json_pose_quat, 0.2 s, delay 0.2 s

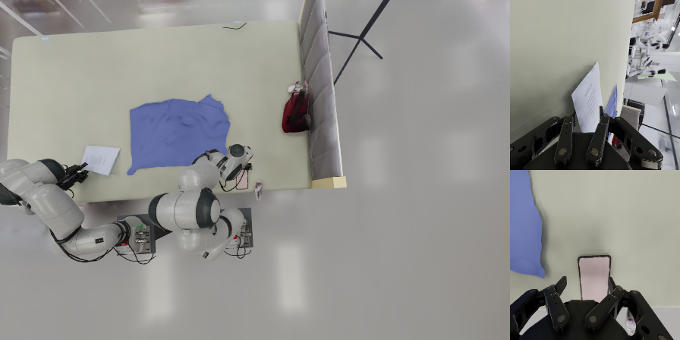R 316 -371 30, -15 5 -99, -10 -99 -4, 89. L 390 569 48, 70 -53 -47, 45 -18 88, 46. Camera 183 -469 1315, 10 0 -100, -6 -100 -1
{"right": {"position": [0.316, -0.371, 0.030], "rotation": [0.023, -0.996, 0.047, 0.074], "gripper": 0.089}, "left": {"position": [0.390, 0.569, 0.048], "rotation": [0.476, 0.741, 0.429, 0.200], "gripper": 0.046}}

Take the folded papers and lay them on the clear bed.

{"right": {"position": [0.316, -0.384, 0.008], "rotation": [0.009, -0.997, 0.037, 0.068]}, "left": {"position": [0.386, 0.570, 0.031], "rotation": [0.378, 0.801, 0.421, 0.193], "gripper": 0.045}}
